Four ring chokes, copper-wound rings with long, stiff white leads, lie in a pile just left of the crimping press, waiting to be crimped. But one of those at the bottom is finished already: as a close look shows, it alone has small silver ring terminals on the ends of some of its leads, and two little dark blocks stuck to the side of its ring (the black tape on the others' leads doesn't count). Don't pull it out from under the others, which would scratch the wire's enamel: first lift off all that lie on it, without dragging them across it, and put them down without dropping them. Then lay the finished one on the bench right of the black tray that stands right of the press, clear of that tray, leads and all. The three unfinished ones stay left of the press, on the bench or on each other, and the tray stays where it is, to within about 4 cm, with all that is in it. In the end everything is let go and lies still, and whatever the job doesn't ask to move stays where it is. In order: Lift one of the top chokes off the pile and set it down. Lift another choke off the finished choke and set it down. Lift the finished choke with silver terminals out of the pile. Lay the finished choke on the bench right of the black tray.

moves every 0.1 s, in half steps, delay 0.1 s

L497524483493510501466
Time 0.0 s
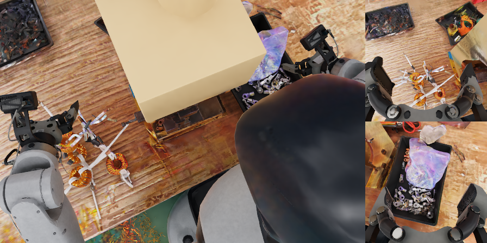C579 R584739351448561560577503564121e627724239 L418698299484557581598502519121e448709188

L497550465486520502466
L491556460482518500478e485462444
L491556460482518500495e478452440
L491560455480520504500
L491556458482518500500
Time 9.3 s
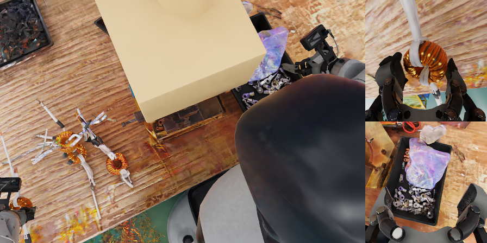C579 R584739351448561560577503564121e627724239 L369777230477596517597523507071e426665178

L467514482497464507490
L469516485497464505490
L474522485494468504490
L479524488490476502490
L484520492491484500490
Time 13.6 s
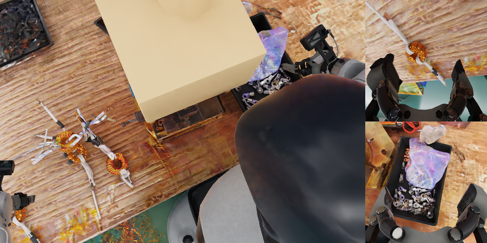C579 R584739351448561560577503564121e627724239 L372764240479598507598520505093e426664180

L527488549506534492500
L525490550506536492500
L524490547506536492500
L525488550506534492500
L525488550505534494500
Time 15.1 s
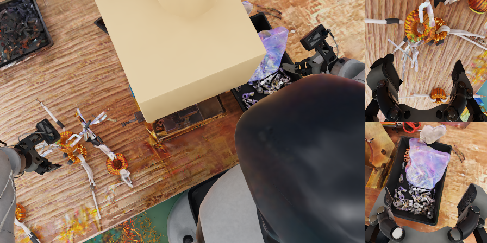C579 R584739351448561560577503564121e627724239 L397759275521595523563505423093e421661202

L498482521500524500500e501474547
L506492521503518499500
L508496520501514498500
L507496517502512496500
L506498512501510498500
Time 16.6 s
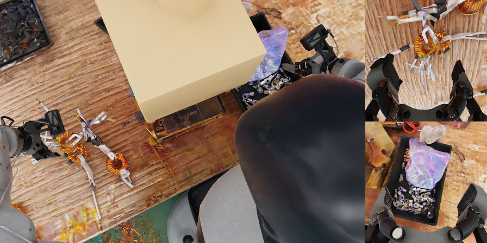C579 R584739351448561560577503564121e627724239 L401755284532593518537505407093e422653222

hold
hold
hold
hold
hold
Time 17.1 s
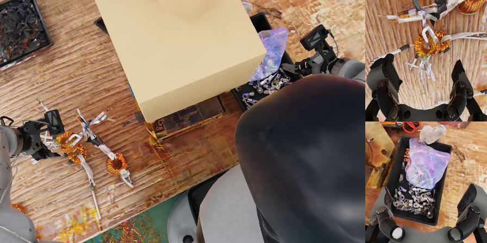C579 R584739351448561560577503564121e627724239 L400755284532593518537505407093e422654222

hold
L500524500497502505495
L500550500495504511495
L506564496492504512500
L505566498492504512500
L511564501495504506500
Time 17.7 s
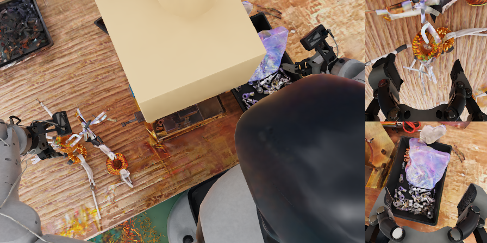C579 R584739351448561560577503564121e627724239 L400764284524596514535505406089e423657225

L514564503e514532536
L511554501e514528531
L507544495
L506530496
L506520496
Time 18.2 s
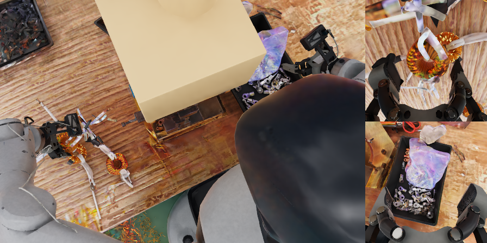C579 R584739351448561560577503564121e627724239 L402777285523597512533504406089e426664232

L503510499500500500460
L503504499500500500460
L502502501500500500460
L502502501500500500460
L502502501500500500460
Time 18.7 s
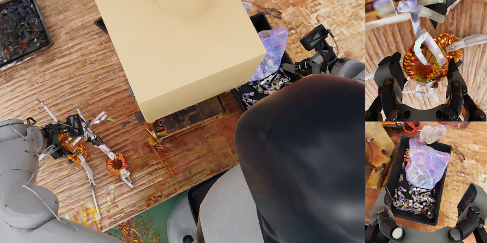C579 R584739351448561560577503564121e627724239 L403779285523597512534504406074e426665233

L502502501500500500460
L502492501
L502482501
L502464501
L496448505
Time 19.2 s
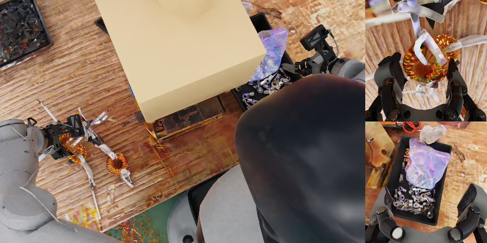C579 R584739351448561560577503564121e627724239 L404776284523597511533503406074e425661231

L495424506
L497404505e493428474
L497434510e497450488
L496472509
L500496500
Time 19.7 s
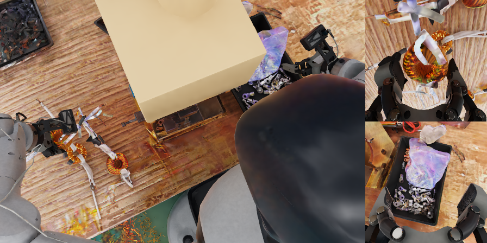C579 R584739351448561560577503564121e627724239 L403762285523597512533504406074e424652227

L501496503
L500496504
L498496504
L500496504
L500496504
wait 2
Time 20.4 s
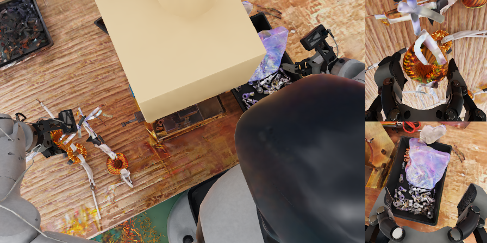C579 R584739351448561560577503564121e627724239 L403762285523597512533504406074e423651226

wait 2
L492500489499484502490
L484498479499466502490
L483500472499462502490
L484500474501462503490
L486498478501462503490
L485498477499462502490e498484472
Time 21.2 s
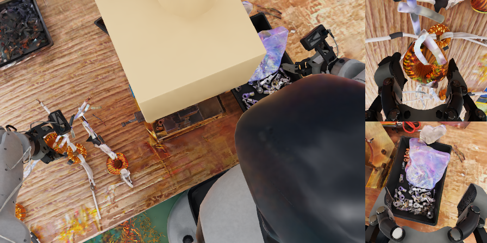C579 R584739351448561560577503564121e627724239 L398761279515597518563505423074e421650217

L486500478499462502490e498486477
L484502474498464504490
L484504472498464504490
L485506475498462504490
L487506476499462502490
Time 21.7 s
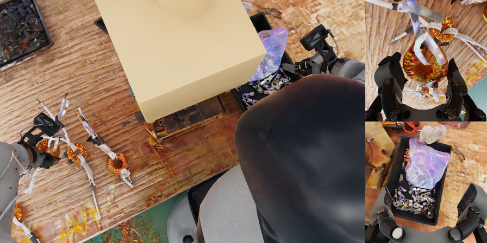C579 R584739351448561560577503564121e627724239 L393762274504598521586507450074e421648210

L489506477499462502490
L486506478498462504490
L487508476498464504490
L483512472495464502490
L479516465493462501490
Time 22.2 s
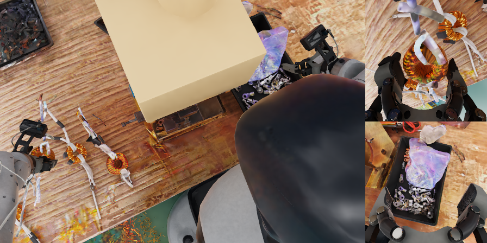C579 R584739351448561560577503564121e627724239 L389763269494598519598509483074e421649205

L476520466493462501490e498518490
L478522467491464500490e497520496
L480524473491462500490
L481528475493462501490
L483530476492464503490
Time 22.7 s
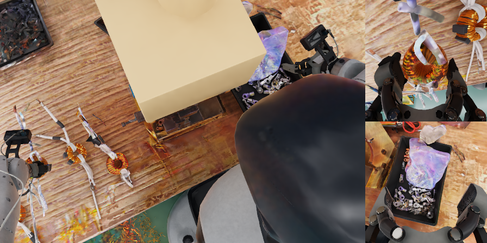C579 R584739351448561560577503564121e627724239 L383768262488599511598510518074e420652206

L484530474490464502490
L486532478491464500490
L485532480491464500490
L486544478491472500490
L488550479491482500490
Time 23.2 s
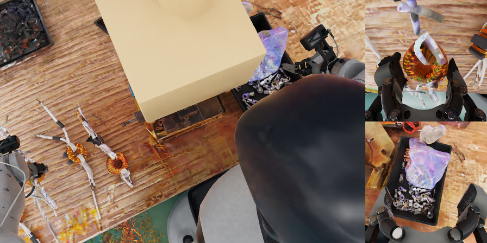C579 R584739351448561560577503564121e627724239 L379776258486599500587512547074e421657212

L491546478491486500490
L494528486495492502490e502526505
L496524489e502524501
L500526491496500498490
L500526487
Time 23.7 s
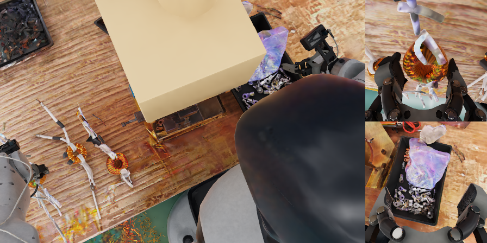C579 R584739351448561560577503564121e627724239 L377783256486599496584514552074e421663216

L500520491
L500518491
L500516491
L502516492497498501490
L499514493
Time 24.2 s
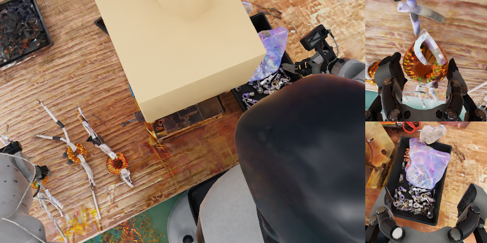C579 R584739351448561560577503564121e627724239 L377787255486599495584515553074e422666219

L501516494
L499510493
L502506492
L499502493
L502502492
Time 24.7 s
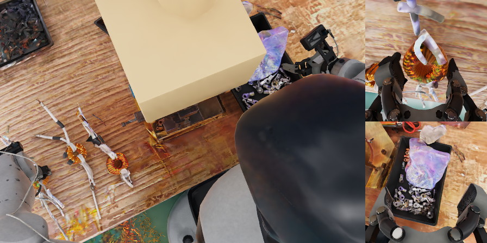C579 R584739351448561560577503564121e627724239 L377789255486599495584515553074e422668219

L502504492
L501504494
L499502493
hold
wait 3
L500500500498500499519
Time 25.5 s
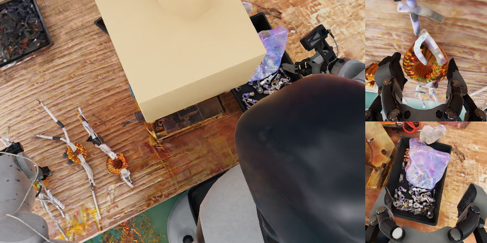C579 R584739351448561560577503564121e627724239 L377789254486599494584515553074e422668219

L500500500498500499519
L499500502500500500516
L504502500
L504502500
hold
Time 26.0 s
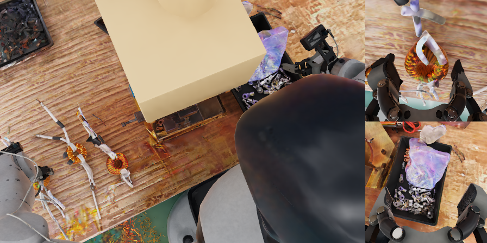C579 R584739351448561560577503564121e627724239 L377789254486599494584515553091e422667219

hold
L504462502
L505422503
L513404515
L523408520
L542434532515504501500
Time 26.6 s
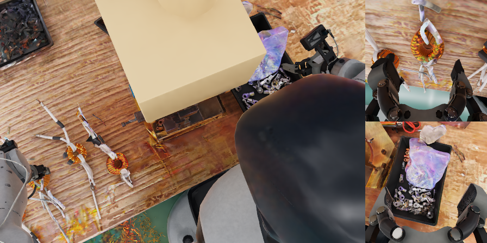C579 R584739351448561560577503564121e627724239 L380772255486599493583516553091e421658210

L552458539528508502500e500486418
L541482522518506500500e501500443
L542492527518504500500
L552498534521506502500
L557498530519506498500
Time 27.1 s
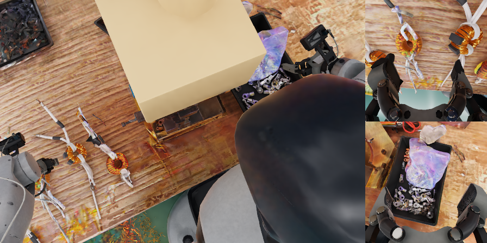C579 R584739351448561560577503564121e627724239 L390767263484598511586508551091e421655199

L548496530518504500500
L542496527517504502500
L541500522515504501500
L532500516511504501500
L525500512509502500500
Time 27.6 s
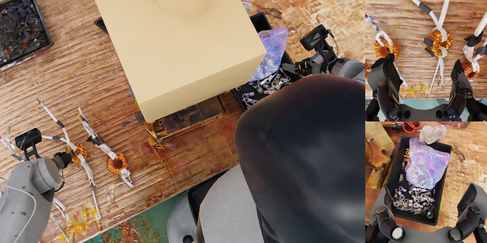C579 R584739351448561560577503564121e627724239 L402767270485595526588501548091e421655193

L519500511506502501500
L517502506504502500500
L514500507504502500500
L513500506504500500500
L511500505504500500500
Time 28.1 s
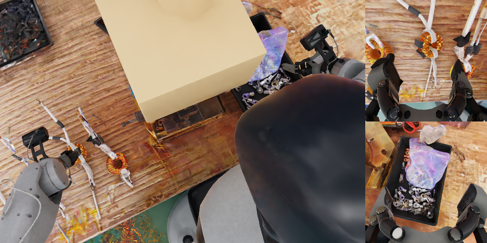C579 R584739351448561560577503564121e627724239 L406766272485594532588498547091e421655192

L512500503504502500500
L511500505
L507502503
L504502502
Le502506492
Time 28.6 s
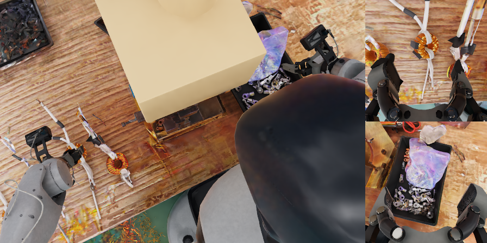C579 R584739351448561560577503564121e627724239 L408766273485593534589497546091e422656192

Le502506492
hold
hold
hold
hold
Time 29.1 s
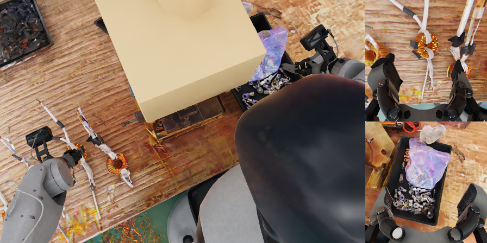C579 R584739351448561560577503564121e627724239 L408767274485593534589497546091e422656191

hold
hold
hold
hold
L501526498502494501500
